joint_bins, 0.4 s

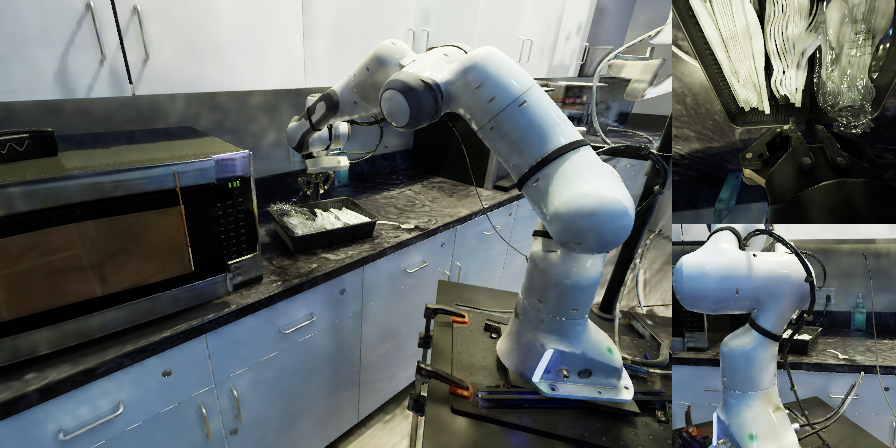R joints -14 47 -29 -80 22 135 6, 636 -463 105, 15 -18 -97, 79 61 1, 24. Camera 230 618 511, 26 -87 -41, -96 -29 0

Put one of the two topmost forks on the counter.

128 128 128 128 128 128 128 68
